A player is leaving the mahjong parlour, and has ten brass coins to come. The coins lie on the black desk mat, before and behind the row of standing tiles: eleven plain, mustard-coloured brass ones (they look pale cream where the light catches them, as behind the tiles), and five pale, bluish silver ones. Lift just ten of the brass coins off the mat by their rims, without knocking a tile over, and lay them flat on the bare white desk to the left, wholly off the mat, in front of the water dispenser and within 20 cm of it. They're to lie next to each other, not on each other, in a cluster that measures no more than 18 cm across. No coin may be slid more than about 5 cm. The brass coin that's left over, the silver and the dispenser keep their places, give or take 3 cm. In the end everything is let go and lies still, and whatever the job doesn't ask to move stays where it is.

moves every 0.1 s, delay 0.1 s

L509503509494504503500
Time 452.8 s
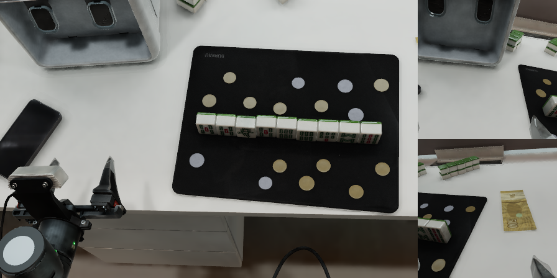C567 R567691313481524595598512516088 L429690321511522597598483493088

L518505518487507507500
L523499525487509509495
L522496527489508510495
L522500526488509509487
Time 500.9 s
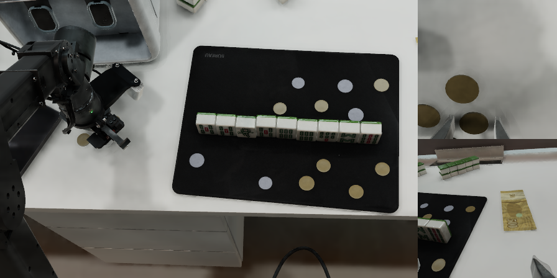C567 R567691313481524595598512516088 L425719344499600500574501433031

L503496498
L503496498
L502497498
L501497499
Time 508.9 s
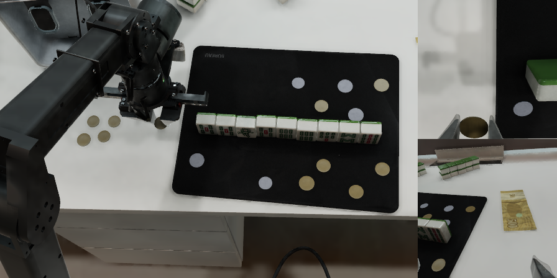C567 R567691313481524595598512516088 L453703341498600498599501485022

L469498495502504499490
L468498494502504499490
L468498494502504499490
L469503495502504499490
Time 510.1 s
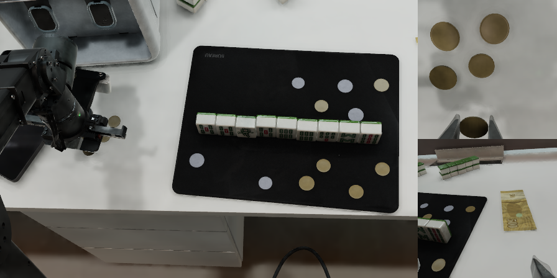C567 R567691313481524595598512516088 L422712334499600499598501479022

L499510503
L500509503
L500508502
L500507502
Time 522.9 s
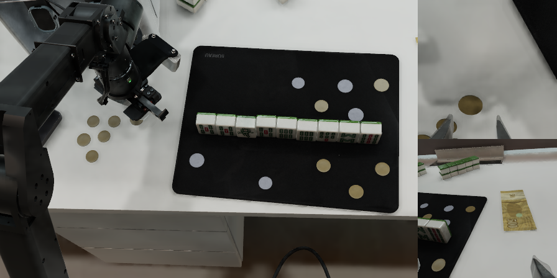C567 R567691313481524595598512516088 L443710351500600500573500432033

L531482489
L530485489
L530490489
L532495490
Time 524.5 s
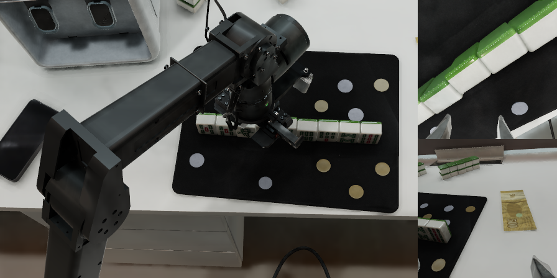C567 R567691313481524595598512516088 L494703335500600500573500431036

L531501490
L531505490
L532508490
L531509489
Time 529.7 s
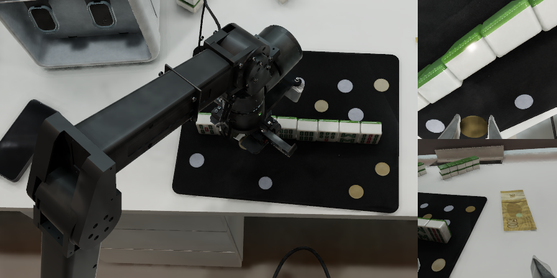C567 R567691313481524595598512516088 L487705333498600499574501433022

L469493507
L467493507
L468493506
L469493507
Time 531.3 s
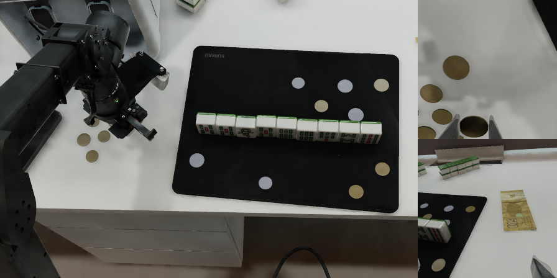C567 R567691313481524595598512516088 L438710343499600499574500433022

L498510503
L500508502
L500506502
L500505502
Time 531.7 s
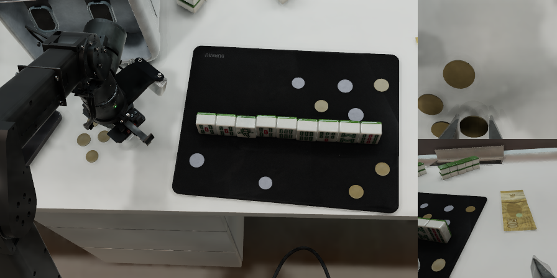C567 R567691313481524595598512516088 L436715343500600500574500432022

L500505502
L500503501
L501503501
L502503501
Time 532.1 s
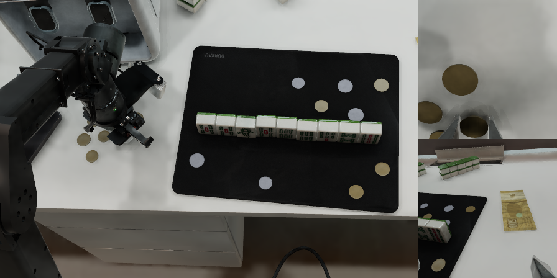C567 R567691313481524595598512516088 L435718343500600500574500432022

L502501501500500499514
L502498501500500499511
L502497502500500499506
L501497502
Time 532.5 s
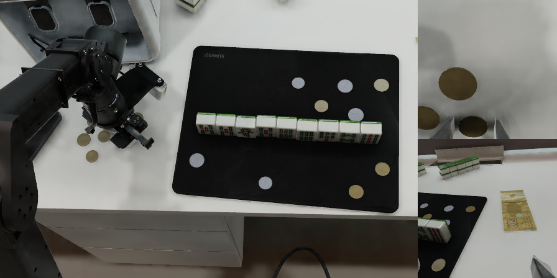C567 R567691313481524595598512516088 L435719343500600499574500432031

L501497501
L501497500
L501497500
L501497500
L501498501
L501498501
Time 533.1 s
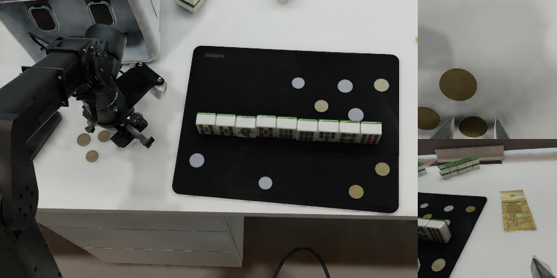C567 R567691313481524595598512516088 L435719343500600499574499432031

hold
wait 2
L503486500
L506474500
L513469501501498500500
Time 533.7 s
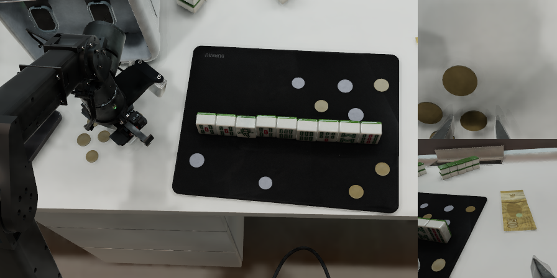C567 R567691313481524595598512516088 L436715344501600500574499432031

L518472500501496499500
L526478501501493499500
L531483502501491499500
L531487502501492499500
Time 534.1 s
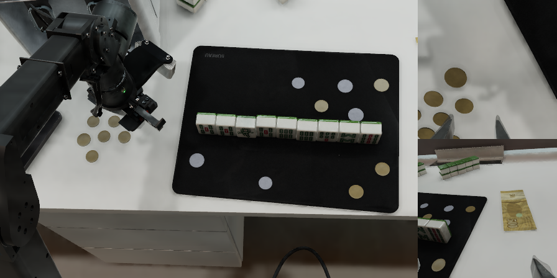C567 R567691313481524595598512516088 L444705345502600503577500436031

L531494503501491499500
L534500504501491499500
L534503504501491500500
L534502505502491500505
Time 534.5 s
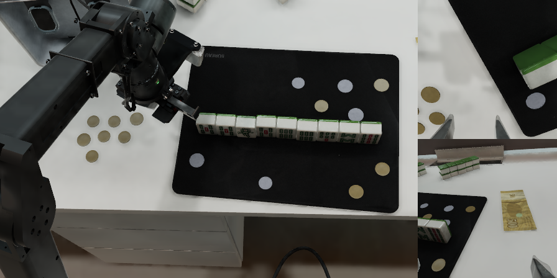C567 R567691313481524595598512516088 L457702346503600505582500443031

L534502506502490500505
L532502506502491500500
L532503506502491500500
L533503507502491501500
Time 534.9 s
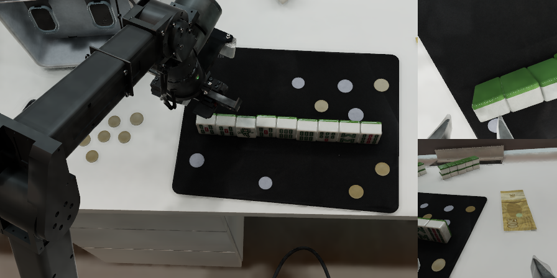C567 R567691313481524595598512516088 L470702347504600507587500451035

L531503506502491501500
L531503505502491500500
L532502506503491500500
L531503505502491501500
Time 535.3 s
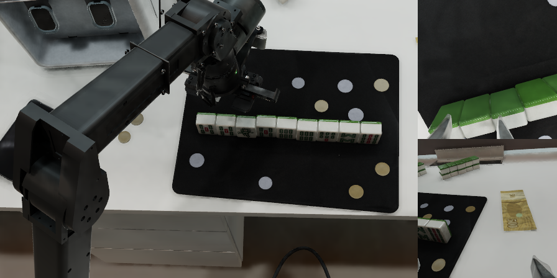C567 R567691313481524595598512516088 L485702349505599511592500461035

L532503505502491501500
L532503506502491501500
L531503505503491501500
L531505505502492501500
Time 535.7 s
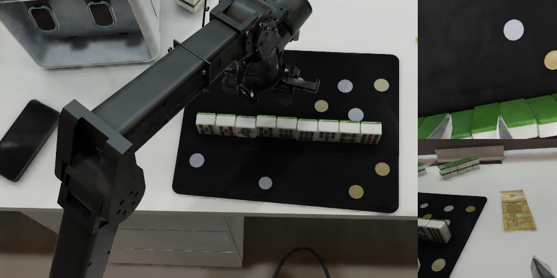C567 R567691313481524595598512516088 L499702350505599514595500470035

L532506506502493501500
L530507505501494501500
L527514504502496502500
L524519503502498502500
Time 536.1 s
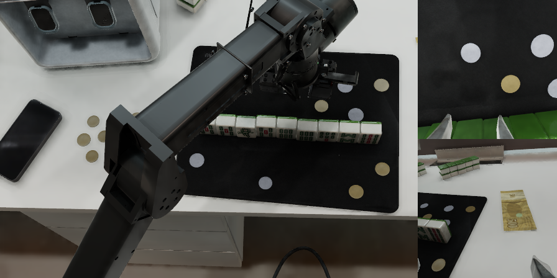C567 R567691313481524595598512516088 L512704352505598517597499477035

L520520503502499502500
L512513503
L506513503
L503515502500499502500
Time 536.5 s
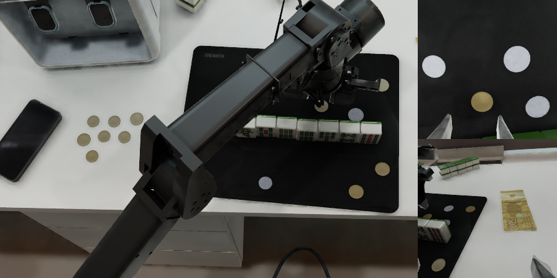C567 R567691313481524595598512516088 L520710353505598517597499477035

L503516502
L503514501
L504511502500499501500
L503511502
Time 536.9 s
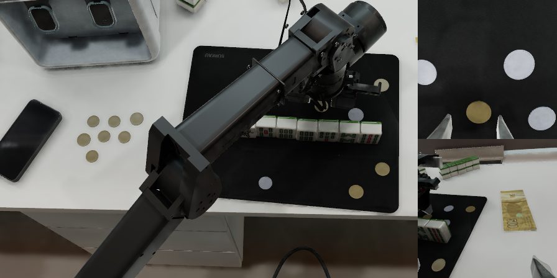C567 R567691313481524595598512516088 L521714353504598517597500478035

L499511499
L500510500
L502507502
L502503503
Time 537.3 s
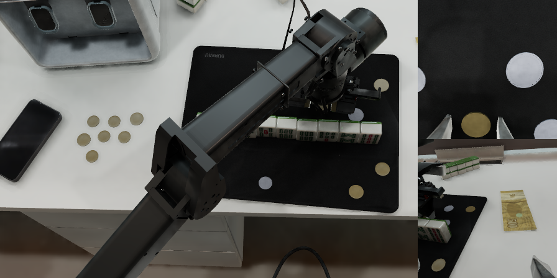C567 R567691313481524595598512516088 L521718352502599515598502478035

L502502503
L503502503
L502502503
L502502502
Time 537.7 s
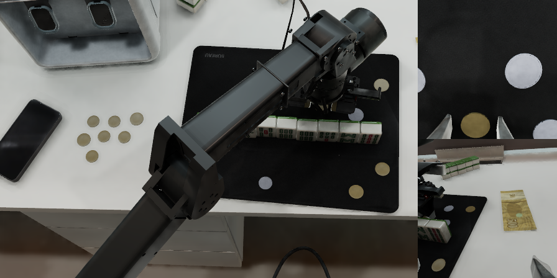C567 R567691313481524595598512516088 L521718353503599516598501478035

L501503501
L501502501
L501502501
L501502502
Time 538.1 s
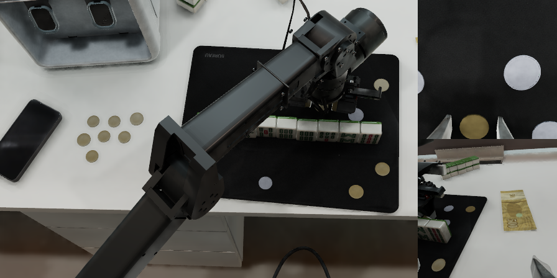C567 R567691313481524595598512516088 L521718353503599516598501478035

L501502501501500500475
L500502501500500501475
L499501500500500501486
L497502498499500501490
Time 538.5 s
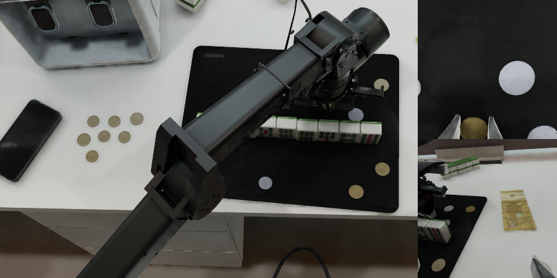C567 R567691313481524595598512516088 L522718354503598518598501478022

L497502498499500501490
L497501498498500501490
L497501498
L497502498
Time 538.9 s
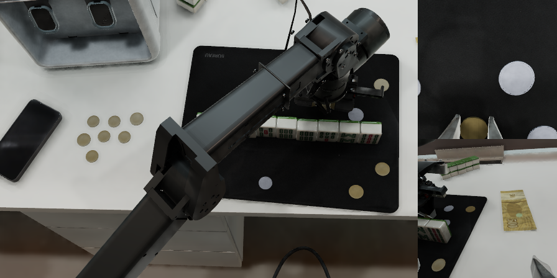C567 R567691313481524595598512516088 L522718354503598518598501478022

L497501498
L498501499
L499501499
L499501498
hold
